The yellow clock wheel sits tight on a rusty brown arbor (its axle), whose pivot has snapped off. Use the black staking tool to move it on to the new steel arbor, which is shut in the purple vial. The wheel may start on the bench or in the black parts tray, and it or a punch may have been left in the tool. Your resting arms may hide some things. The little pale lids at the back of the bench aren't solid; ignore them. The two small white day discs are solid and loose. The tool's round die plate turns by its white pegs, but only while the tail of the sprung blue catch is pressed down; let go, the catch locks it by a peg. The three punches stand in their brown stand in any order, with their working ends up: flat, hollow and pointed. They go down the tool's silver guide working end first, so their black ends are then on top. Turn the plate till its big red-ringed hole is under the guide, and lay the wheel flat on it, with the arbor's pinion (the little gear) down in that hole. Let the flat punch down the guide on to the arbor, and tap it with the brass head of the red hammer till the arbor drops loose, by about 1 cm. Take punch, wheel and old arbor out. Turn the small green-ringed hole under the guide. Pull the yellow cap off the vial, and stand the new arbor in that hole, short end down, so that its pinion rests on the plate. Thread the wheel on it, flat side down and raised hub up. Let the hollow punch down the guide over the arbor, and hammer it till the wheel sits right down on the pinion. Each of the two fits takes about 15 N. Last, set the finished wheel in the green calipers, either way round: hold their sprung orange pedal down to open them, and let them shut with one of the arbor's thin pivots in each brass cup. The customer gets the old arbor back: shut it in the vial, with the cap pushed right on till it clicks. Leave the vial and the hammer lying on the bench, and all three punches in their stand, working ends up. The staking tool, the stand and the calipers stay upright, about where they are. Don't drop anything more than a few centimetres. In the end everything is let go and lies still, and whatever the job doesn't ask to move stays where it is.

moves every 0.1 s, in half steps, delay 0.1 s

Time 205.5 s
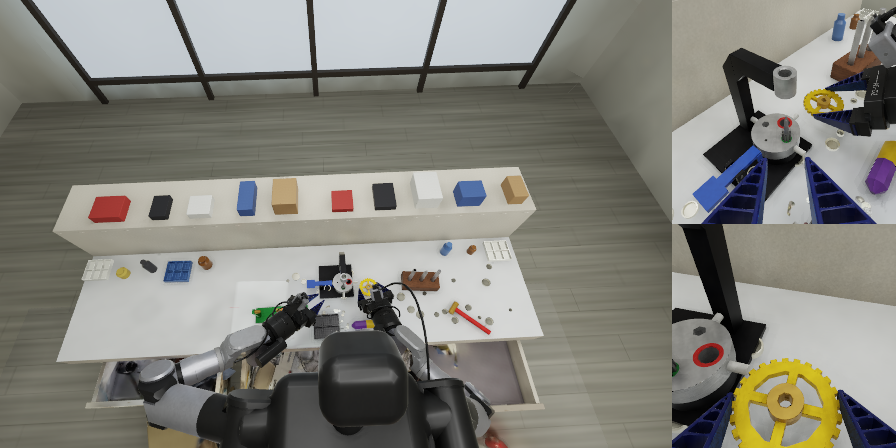C560 R526813355469540586594497535076e590763249 L484784336567538564569500428030e385729259

R427438461498470502490
R418442468498472504490
R430460495500480502490e499496544
R451482515498490502490
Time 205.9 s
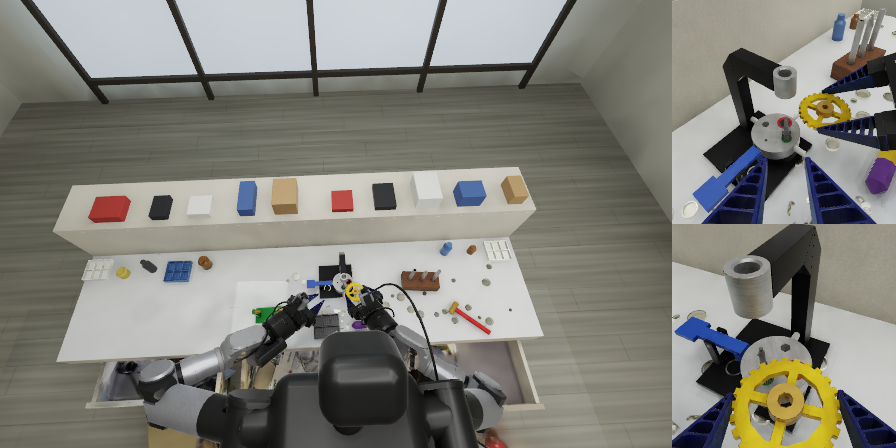C560 R511802348452541578585499553076e597758255 L484784336567538564569500428030e385729259

R466488522
R477494520
R483498519
R489500517
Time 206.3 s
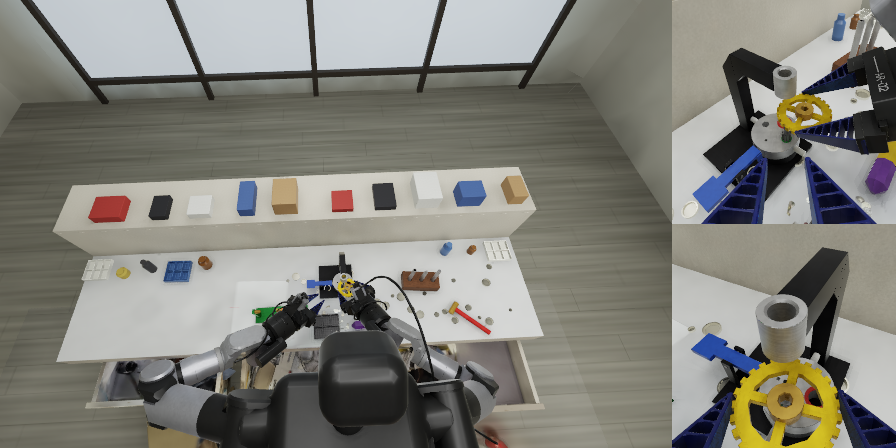C560 R505799352450541576584500555076e593759261 L484784336567538564569500428030e385729259

R491500513
R491500511
R491500509
R491500509
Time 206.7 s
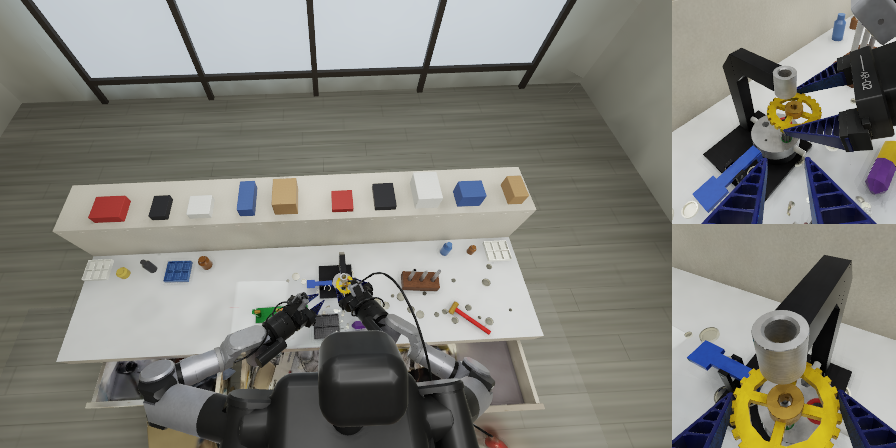C560 R503799355450541576584500555076e592760264 L484784336567538564569500428030e385729259

R493502510
R493500510
R494500504
R496498502
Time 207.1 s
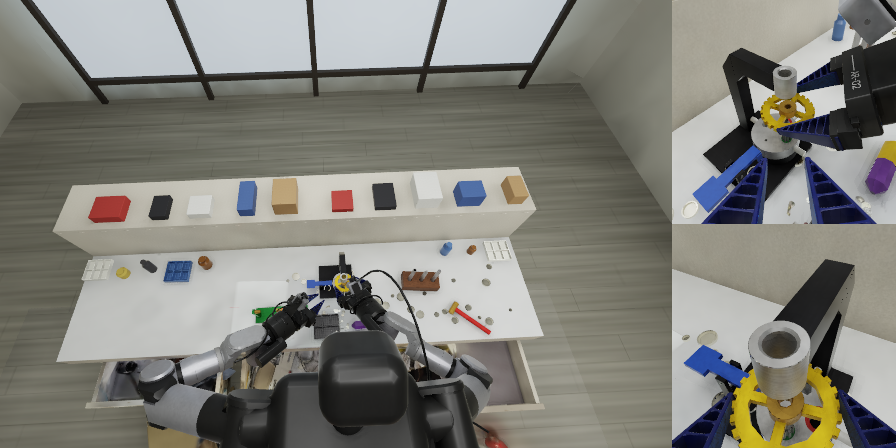C560 R502800356450541576584500555076e590760266 L484784336567538564569500428030e385729259

hold
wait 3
R500512500
R500522500498498498490
R500526498
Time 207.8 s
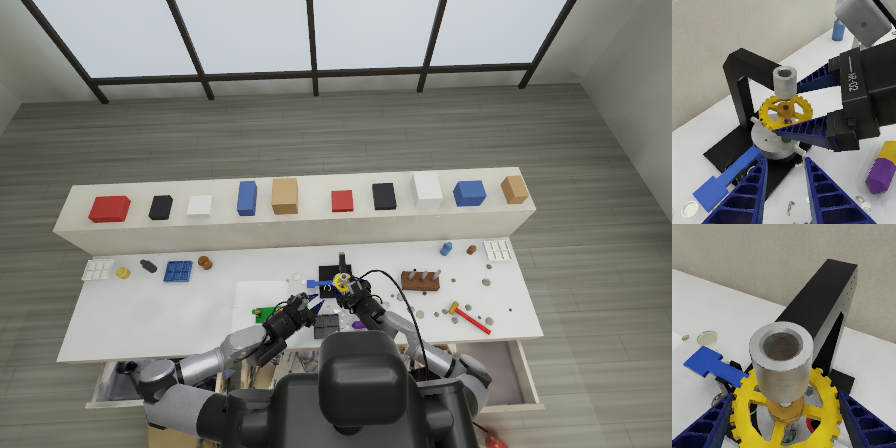C560 R502801357450542576583500555076e590760266 L484784336567538564569500428030e385729259

R498520500
R498518500
R500514498
R500512498
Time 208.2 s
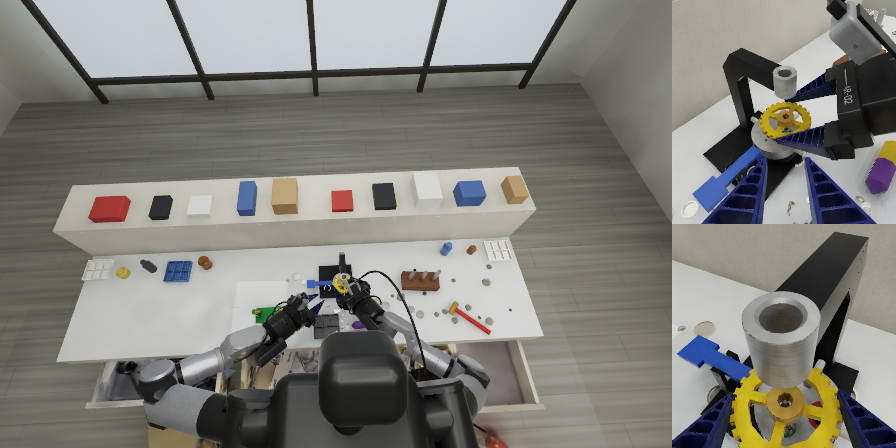C560 R502805357450542575583500556076e589761266 L484784336567538564569500428030e385729259

R498512498
R500514498
R500514498
R500512498
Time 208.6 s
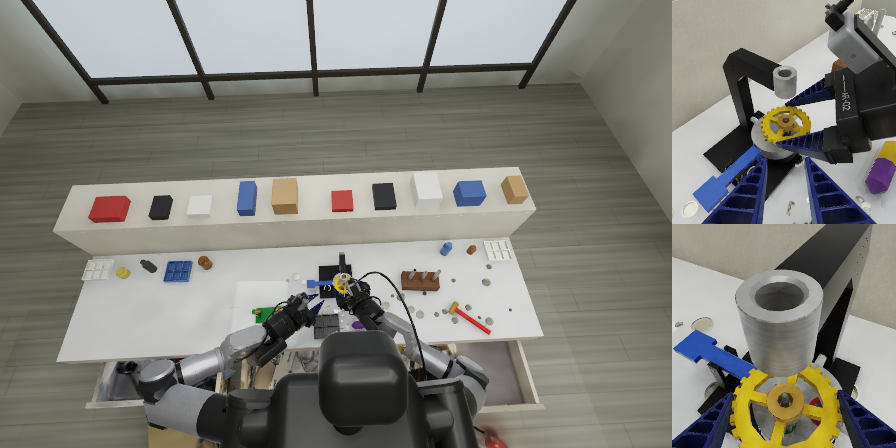C560 R502807357450542575583500556076e588761265 L484784336567538564569500428030e385729259

R500506498
hold
hold
hold
R500500500500500502515
